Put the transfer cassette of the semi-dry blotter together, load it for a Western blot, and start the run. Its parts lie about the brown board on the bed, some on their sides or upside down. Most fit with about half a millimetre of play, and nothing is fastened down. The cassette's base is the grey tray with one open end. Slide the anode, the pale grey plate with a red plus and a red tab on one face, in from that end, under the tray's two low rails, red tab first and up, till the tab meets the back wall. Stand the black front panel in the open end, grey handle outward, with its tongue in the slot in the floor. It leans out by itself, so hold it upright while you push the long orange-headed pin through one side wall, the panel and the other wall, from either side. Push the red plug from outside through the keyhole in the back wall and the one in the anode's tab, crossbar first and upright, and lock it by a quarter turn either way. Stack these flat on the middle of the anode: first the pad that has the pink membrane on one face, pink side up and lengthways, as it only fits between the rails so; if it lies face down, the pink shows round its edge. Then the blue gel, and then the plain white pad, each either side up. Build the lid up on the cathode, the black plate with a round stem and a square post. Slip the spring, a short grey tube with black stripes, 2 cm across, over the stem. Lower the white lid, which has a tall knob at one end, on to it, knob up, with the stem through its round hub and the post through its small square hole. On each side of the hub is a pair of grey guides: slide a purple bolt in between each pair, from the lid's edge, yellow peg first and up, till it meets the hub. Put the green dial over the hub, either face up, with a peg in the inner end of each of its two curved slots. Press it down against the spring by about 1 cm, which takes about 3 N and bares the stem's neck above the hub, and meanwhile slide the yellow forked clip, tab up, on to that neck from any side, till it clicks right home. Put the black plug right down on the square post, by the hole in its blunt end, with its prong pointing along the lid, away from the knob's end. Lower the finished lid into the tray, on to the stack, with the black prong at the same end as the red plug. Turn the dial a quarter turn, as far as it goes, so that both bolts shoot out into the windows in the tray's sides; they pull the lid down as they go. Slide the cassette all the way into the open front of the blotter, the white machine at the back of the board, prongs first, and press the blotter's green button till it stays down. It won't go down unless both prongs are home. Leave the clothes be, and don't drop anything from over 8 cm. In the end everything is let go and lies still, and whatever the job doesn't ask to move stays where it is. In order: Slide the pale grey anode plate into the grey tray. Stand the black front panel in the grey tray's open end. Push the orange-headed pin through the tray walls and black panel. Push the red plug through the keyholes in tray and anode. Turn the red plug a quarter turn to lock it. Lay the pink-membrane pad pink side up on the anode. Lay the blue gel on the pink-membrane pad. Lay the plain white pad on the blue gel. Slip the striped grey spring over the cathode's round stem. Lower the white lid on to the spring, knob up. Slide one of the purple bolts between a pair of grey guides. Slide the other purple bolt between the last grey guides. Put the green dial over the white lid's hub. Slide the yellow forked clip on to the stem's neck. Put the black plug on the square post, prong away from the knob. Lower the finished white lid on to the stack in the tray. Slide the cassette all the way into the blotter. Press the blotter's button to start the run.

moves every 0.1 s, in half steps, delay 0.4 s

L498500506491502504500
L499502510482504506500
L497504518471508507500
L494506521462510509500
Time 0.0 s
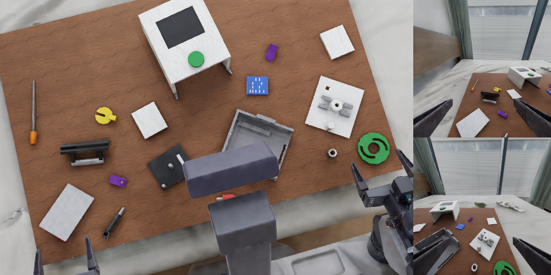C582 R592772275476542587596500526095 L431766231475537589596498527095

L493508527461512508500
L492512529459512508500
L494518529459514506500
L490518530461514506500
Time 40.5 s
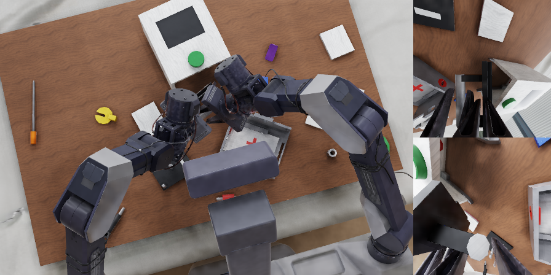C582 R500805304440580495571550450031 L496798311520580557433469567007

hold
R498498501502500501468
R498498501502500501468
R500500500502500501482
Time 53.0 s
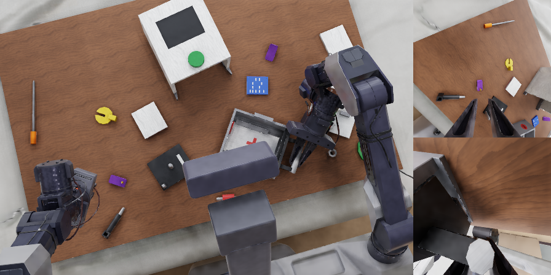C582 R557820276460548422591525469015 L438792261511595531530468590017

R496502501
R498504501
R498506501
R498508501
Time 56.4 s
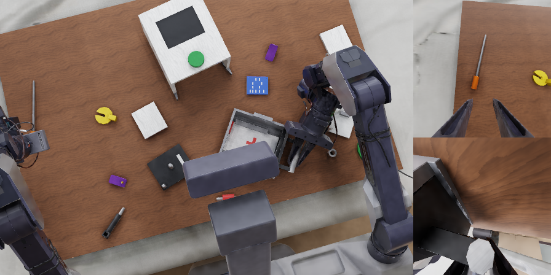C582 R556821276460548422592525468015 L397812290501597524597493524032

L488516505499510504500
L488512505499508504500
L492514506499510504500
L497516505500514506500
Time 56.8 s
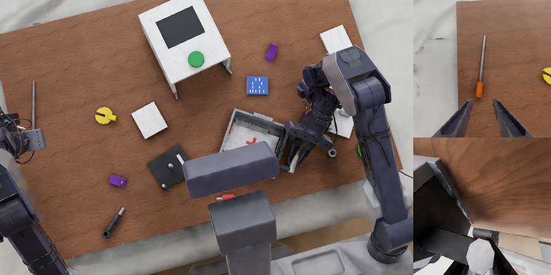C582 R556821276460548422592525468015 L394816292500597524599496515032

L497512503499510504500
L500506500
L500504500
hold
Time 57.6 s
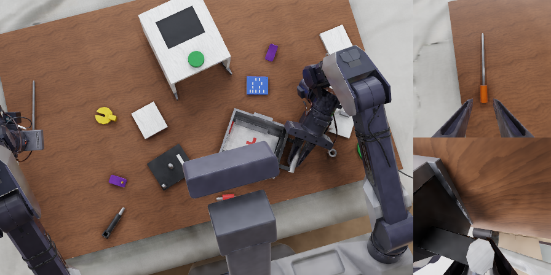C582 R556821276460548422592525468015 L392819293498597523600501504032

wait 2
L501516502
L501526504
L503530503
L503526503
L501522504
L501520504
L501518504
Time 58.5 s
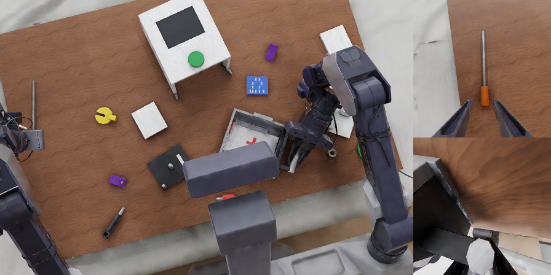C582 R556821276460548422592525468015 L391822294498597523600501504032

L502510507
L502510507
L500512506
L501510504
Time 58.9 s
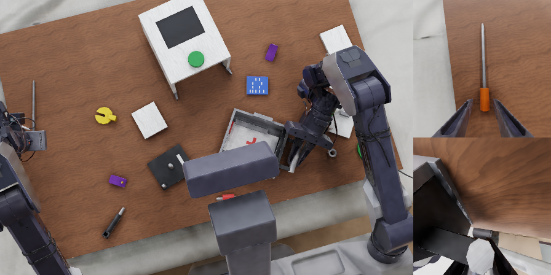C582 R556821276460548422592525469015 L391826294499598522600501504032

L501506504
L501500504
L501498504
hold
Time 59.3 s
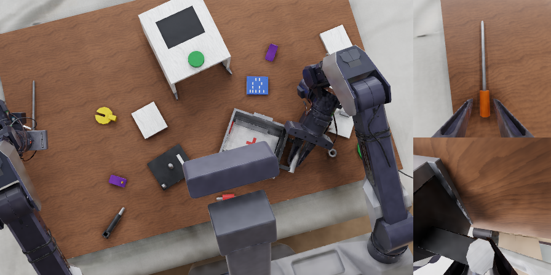C582 R556821276460548422592525469015 L391828294499598522600501504032

L501500502502498501468
L501500502502500501468
L502500501500500500482
L502500499501500498487
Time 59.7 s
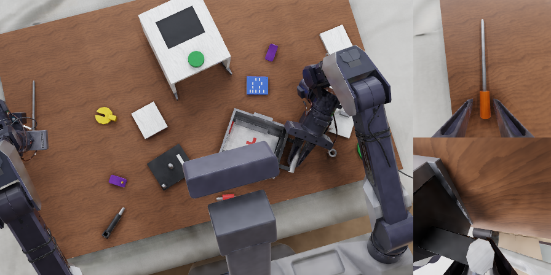C582 R556821276460548422592525469015 L391828295499598522600501504032

L502500501500500500487
L500500500500500500487
hold
hold
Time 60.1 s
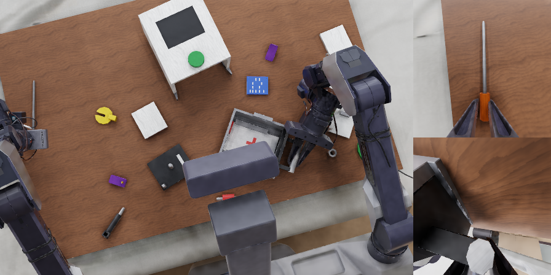C582 R556821276460548422592525469015 L391828295498597523600501504014

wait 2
L501476498
L501452498501502498490
L526430486506506487490
L549420480512510480490
L558436470509508484490
L557454472505504489490
L561466473505504491490
L545474485504504493490
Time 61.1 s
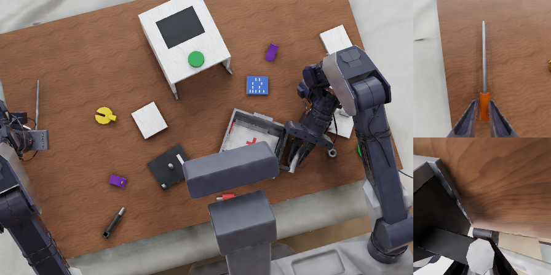C582 R556821276460548422592525469015 L397821293506597524600493501014

L548476484504504493490
L556480478504504493490
L568478469503506490490
L546480481503504495490
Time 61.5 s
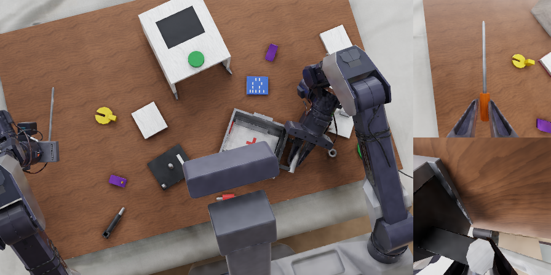C582 R556821276460548422592525469015 L409813286516595525599484497014

L546482483505504495490
L556486478504504493490
L569486467502504492490
L546486481503502495490
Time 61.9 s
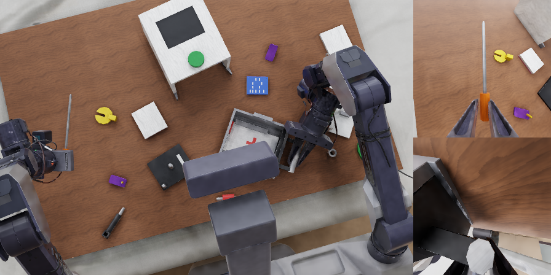C582 R556821276460548422592525469015 L418811281521594525598479494014

L546486481503504495490
L556488478503504495490
L568488469502504492490
L547490479502504494490
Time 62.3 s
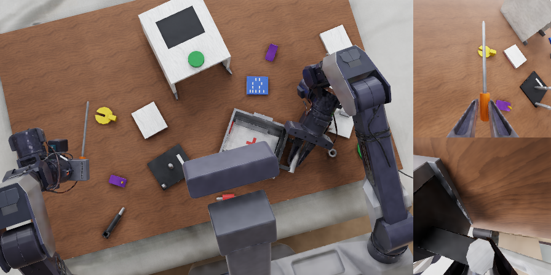C582 R556821276460548422592525469015 L429809276527593525596474492014

L546490481503504495490
L556492478503502495490
L571492467502506492490
L549492480502504494490
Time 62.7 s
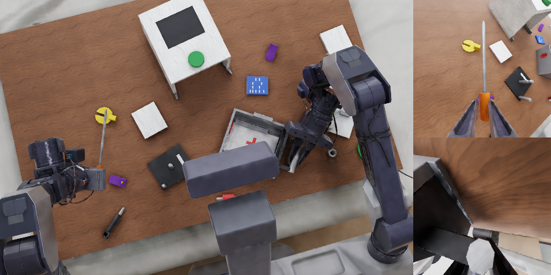C582 R556821276460548422592525469015 L440808271531592525595470490014

L547492479502504494490
L556494476502504494490
L571496467502506492490
L549496480502504494490
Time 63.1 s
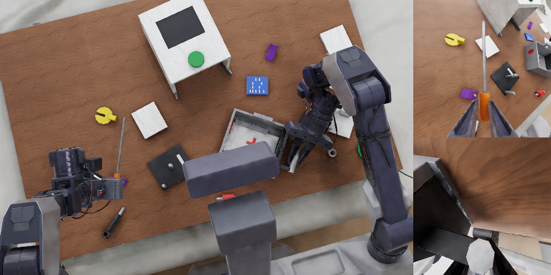C582 R556821276460548422592525469015 L451807266536590524593466489014

L549496478502504494490
L558498476502504494490
L571498465500508492490
L549500478500504494490
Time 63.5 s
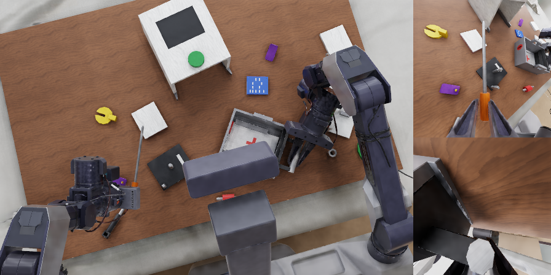C582 R556821276460548422592525469015 L462807260540589524592462487014

L550504476500506494490
L559504472500504494490
L572504463498506491490
L550504474498506493490
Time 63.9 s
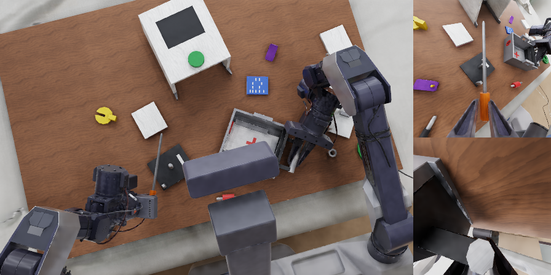C582 R556821276460548422592525469015 L474806255545587523589458484014

L550506474497506495490
L559508472498504493490
L572508463498508491490
L548510474497506495490
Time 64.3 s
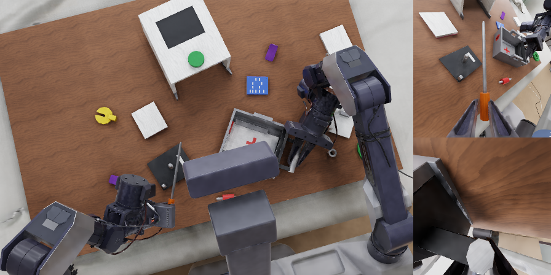C582 R556821276460548422592525469015 L485807250549584521587454482014

L550510474497506495490
L561510475498504493490
L571512465498508491490
L550512474498506493490
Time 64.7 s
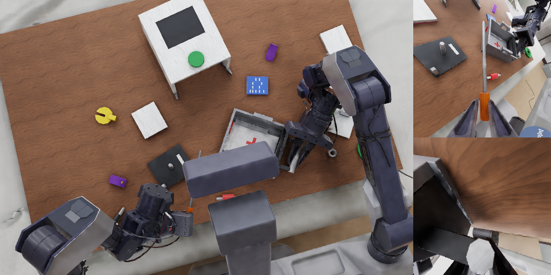C582 R556821276460548422592525469015 L494807245553583520585450482014

L550514474498506493490
L559516474496506491490
L569522467496508491490
L549518478497506495490
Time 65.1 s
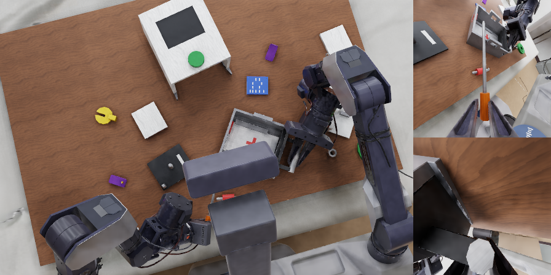C582 R556821276460548422592525469015 L505809241557580517582446480014

L545522479496506493490
L546522483494506490490
L544526481494508490490
L537522485496506493490
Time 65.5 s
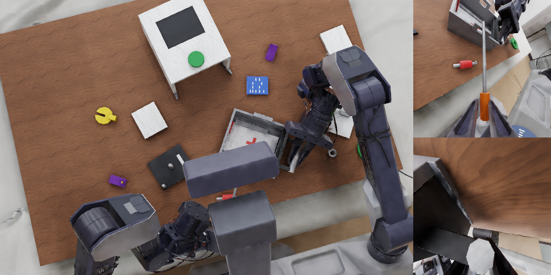C582 R556821276460548422592525469015 L516812235562577513578441478014

L530518489498504493490
L522510494
L516514496497502495490
L513514499497502495490
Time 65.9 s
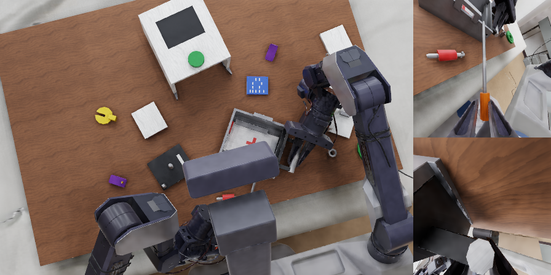C582 R556821276460548422592525469015 L524816232567574508573436476014

L510518503497502495490
L507516504497502495490
L507516506499502496490
L507516504499502496490
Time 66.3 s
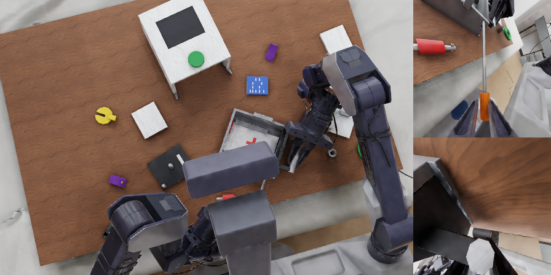C582 R556821276460548422592525469015 L527818230570571505570433476014

L507512506
L503508505
L502502507
L502500507
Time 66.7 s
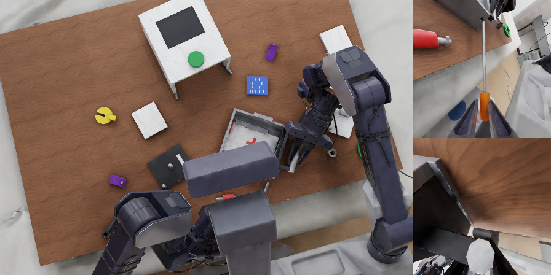C582 R556821276460548422592525469015 L529820230572569502568430476014

L503500505
L501500504
hold
hold
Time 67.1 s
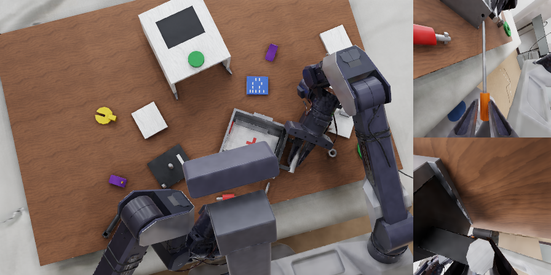C582 R556821276460548422592525469015 L529821230572569502567430476014

hold
hold
L502500507
L505500512
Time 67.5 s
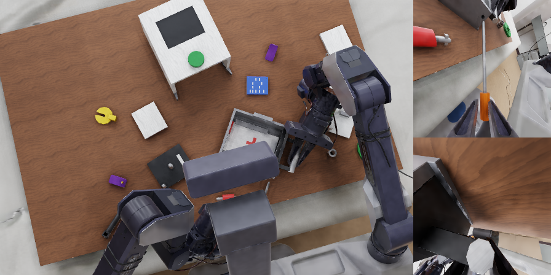C582 R556821276460548422592525469015 L529821230573569502567430476014

L503500511
L504500509498498501490
L502498507
L502496507
L501496504
hold
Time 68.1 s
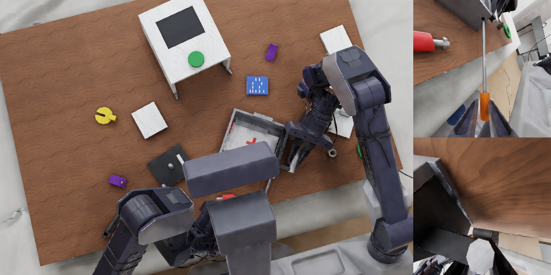C582 R556821276460548422592525469015 L530822232573569502567430476014

hold
hold
hold
hold
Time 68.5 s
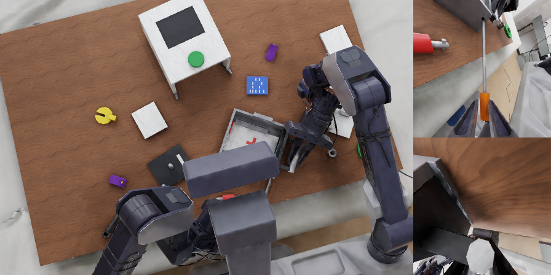C582 R556821276460548422592525469015 L531822232572569502567430476014

hold
hold
L498500499
L496500501
L496500501
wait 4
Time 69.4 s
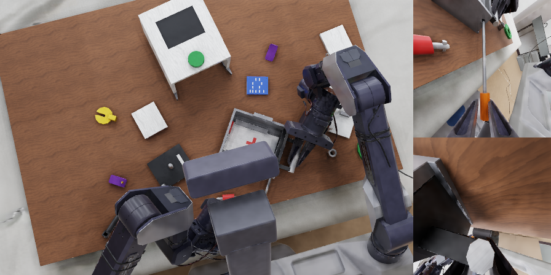C582 R556821276460548422592525469015 L531821233572569502567430477014

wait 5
L499500498
L499502496
hold
hold
hold
hold
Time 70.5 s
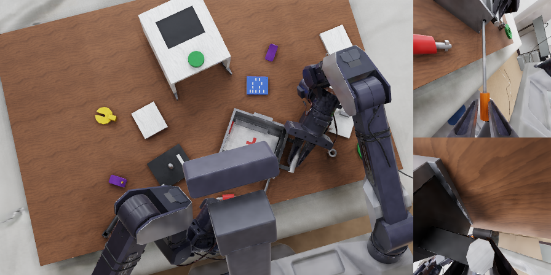C582 R556821276460548422592525469015 L530822233572569502568430477014

L503500505
L504498509
L505498512
L505498512
L505498514
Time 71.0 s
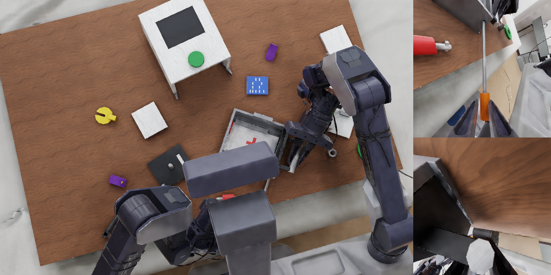C582 R556821276460548422592525469015 L530821233572569502567430477014

L505498514
L504498516
L504498518
L504498518
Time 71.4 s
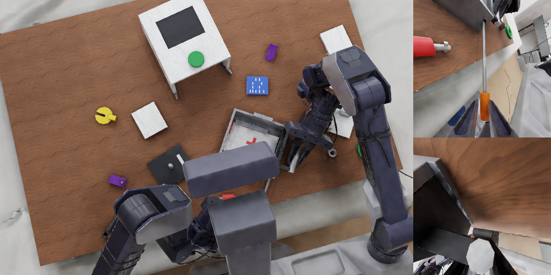C582 R556821276460548422592525469015 L531822233572569501568430477014

L504496518
L504496518
L504496518
L504496518
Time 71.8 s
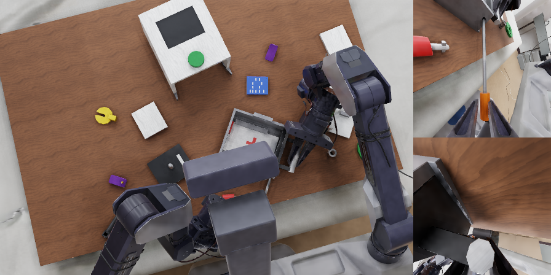C582 R556821276460548422592525469015 L531822233572569499567430477014

L504496518
L501496511
hold
hold
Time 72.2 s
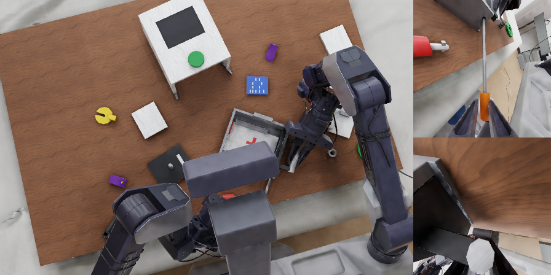C582 R556821276460548422592525469015 L531822234572569499567430477014

hold
L505498514
L510498525
L512500534
L512500534501502498490
L510500534
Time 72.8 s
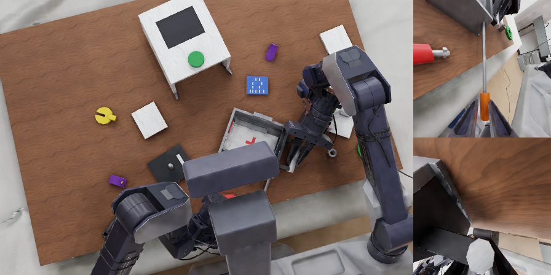C582 R556821276460548422591525469015 L531822236572569501568430477014

L510500532
L511502530498502501490
L511504530
L511504528
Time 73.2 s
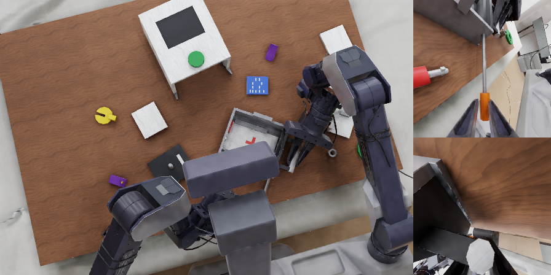C582 R556821276460548422591525468015 L534822243572569502567430476014

L511504530498502499490
L512504532
L512504534
L512504534
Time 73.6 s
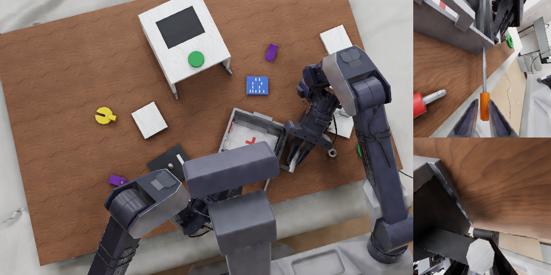C582 R556821276460548422591525468015 L535821248572569501568430476014

L512504534498502499490
L512504532
L513504530
L507504519
